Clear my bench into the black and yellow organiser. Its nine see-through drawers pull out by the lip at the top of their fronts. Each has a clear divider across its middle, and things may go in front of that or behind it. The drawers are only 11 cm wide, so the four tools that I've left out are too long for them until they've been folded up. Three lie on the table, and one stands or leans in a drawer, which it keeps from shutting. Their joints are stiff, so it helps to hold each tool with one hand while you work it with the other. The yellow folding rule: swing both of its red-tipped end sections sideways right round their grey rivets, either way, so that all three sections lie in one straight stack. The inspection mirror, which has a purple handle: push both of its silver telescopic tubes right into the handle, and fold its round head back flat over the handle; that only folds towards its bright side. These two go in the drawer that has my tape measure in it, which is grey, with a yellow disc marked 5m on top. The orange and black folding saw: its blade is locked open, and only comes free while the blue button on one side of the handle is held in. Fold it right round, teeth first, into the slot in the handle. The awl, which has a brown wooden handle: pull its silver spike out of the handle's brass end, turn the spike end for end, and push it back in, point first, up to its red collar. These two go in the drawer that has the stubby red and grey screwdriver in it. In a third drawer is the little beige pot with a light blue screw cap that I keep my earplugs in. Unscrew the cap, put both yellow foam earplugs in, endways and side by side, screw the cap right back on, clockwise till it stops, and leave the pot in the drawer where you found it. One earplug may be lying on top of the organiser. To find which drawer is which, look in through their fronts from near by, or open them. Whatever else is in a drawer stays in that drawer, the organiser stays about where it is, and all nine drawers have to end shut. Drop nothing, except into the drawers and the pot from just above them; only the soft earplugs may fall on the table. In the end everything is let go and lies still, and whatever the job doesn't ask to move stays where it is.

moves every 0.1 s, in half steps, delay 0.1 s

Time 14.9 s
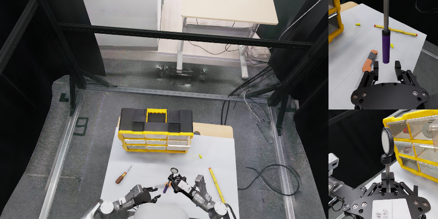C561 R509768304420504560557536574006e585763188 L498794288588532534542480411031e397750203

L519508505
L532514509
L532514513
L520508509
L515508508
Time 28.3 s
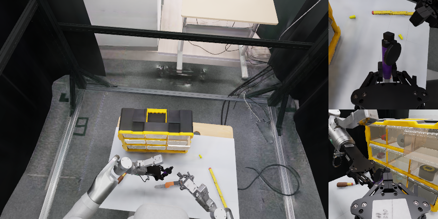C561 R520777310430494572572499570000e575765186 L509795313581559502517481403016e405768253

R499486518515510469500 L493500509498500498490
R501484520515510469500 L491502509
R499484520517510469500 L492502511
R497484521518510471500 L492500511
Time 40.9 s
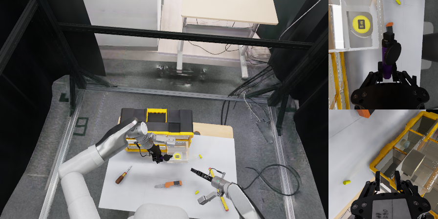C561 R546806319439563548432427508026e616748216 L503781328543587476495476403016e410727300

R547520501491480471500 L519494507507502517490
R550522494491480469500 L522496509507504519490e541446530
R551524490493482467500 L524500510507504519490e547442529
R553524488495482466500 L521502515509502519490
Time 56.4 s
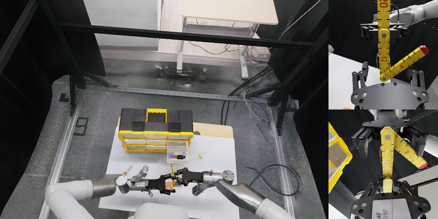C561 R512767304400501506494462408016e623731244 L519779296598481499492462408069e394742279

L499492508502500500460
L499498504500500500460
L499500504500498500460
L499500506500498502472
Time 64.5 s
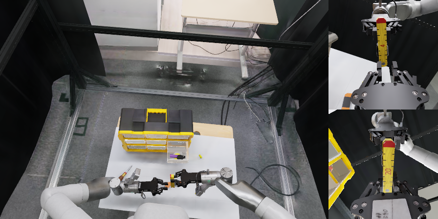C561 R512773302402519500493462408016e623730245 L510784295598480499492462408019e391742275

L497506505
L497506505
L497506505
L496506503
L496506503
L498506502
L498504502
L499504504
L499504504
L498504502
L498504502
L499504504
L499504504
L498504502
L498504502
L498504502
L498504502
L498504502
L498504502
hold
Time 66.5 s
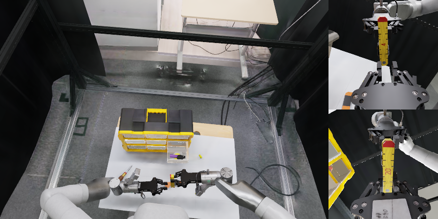C561 R512773302402519500493462408016e623730245 L509785295598481500492462408019e391743274

hold
hold
hold
R498498512504500485490 L488498504495488493526
R498496525506500471490 L477494506487474484526
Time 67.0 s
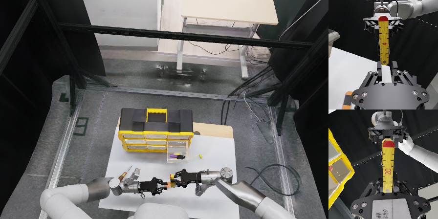C561 R512773302402519500493462408016e623730245 L509785295598481500493462408019e391743274

R495488533511500466490 L470498501483470482518
R495488535511498466490 L471498498483470482500
R495488533511498466490 L470496501485470480500
R493486535511498466490 L471494498485472480500e496530450
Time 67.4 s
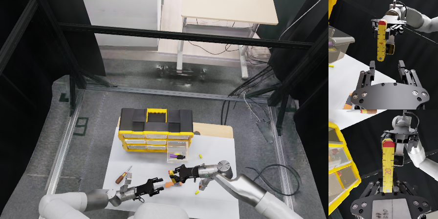C561 R511773307408540500485468407016e622727249 L503784297593471522506454411044e390746268

R493486533511498466490 L473496498485472482500e497532444
R493486535511498464490 L470494501483470480500
R495488535511498464490 L472494500483470480500
R493488535511498466490 L476492502485470480500
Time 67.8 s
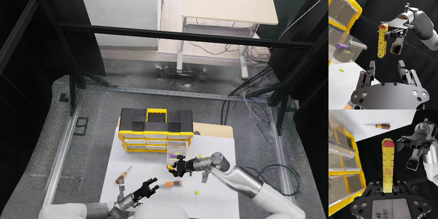C561 R511772314424565502479478405016e619724259 L496784299580462547519442421044e390752258

R498492537511500466490 L479490505485470480500e510534436
R500494536511500466490 L481490505485472480500e513534427
R501498534509498468490 L466484526479478481500
R501500532508496470490 L458476543475486482500
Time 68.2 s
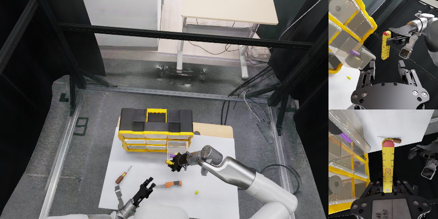C561 R511771319439579506475488404016e614721269 L491782300565459564526432431044e391757248

R501502522505496477490 L465476538484492488500
R503504520503494479490e473448535 L472474539484494490500e482480473
R508508523503492477490e469436535 L470472551480496487500e480476473
R511506529505492477490 L464470556480494487500
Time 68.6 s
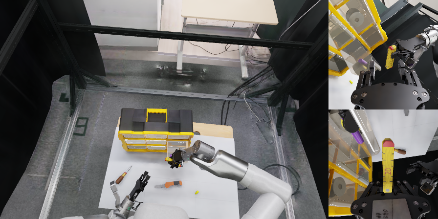C561 R511772324455589506478496403016e607713279 L483779310555465576523419446044e387752244

R510506527505494477490 L466470556480494489500
R510510525504494475490 L466468556478494487500
R510510525504492475490e456438527 L468464556482494487500
R512512524502492475490e451432526 L470464555482496489500
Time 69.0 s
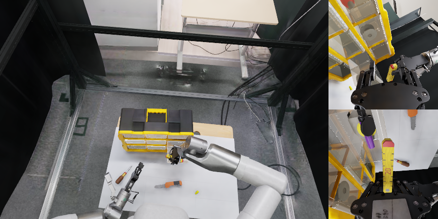C561 R512774328467594506482500402016e600706284 L477775320549474583519410460044e383747243

R517510530504492475490 L468466558480496489500e482466499
R514512526505492477490 L470464555482496489500e483468497
R512512524505492477490 L468466554482494487500
R512512522504492475490e440450515 L468468556480494487500
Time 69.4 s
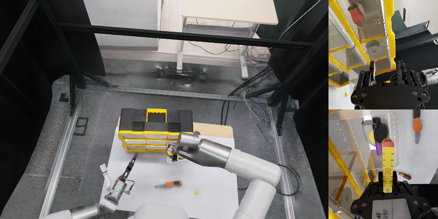C561 R514777333484599506489504401016e590694289 L469770333544484589511403477044e379739244

R512510522503494477490e439448513 L472466551482496491500
R511504521504496485490 L485472533493498493500
R511504517502498488490 L488476526495498495500e498494488
R508506513502496488490 L488482526491498493500e498498484
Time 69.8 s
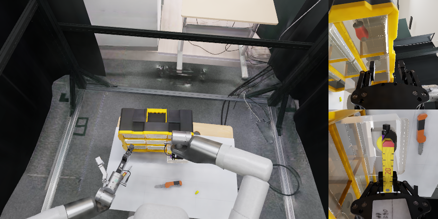C561 R516778336496600507494506400016e580687292 L464766341540492591506401489044e377733245

R506504513502496488490 L486480525491498493500
R506504511503498491490e467472499 L491484520493498495500
R506502511503498493490e471472498 L493486517495498497500
R510500513503498491490 L496486513497500496500e501508484
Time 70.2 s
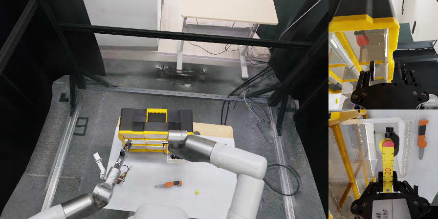C561 R516780337502600507497507400016e575685293 L461764346538497592503400496044e377732243

R508500511503498493490 L496486511497500496500e503514479
R505502509503498493490 L493492509495498497500
R505502507 L497492509495498497500
R505500507501500496490 L498490510
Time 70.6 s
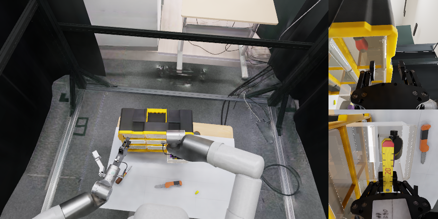C561 R517780339506600508499508400016e571682293 L460763348537500593501400499044e377733241

R507500507e483484497 L499490508e507518481
R505500505e485486496 L499492504e507520479
R507498507
R505498505
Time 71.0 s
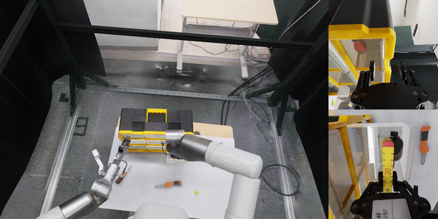C561 R517780339507599508499508400016e569681293 L459762349537500593501400499044e377735239

R503498506
R503498506
R503498506
R505498503
R505500503
R505500503
R505500503
R505500503
R505500503
R503500504
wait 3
R504512501
R508524499
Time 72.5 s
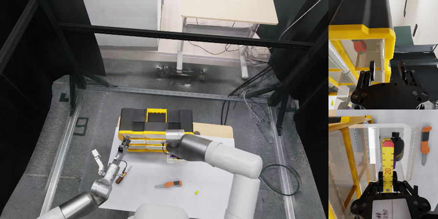C561 R517781340507599509499509400016e569681293 L459761349537499593500400499044e378736239

R506534497
R501532496
R499528496
R500516498
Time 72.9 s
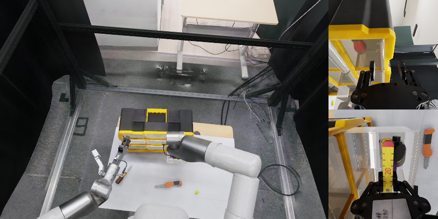C561 R518786340508599509499509400016e570684294 L459761349537499593500400499044e378736239

R500514498e488500502
R498512500e488500502
R500512500
R498512500
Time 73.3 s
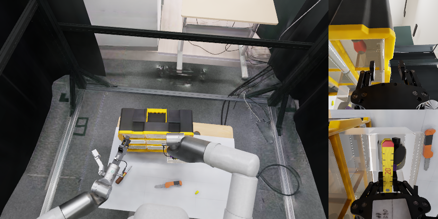C561 R518789339508599509499509400016e569685294 L459761349537499593500400499044e378736239

R498514498
R498514500
R500510500
R500504498500498498514
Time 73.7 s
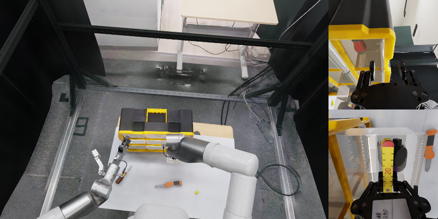C561 R518791340508599509499509400016e569686295 L459761349537499593500400499044e378736239

R498502498500498500507
R498500498500500500505
hold
hold
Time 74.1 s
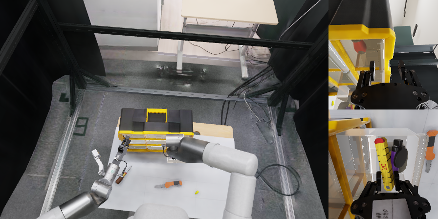C561 R518791340508599509499509400023e568686295 L459761349537499593500400499044e378736239

hold
hold
hold
hold
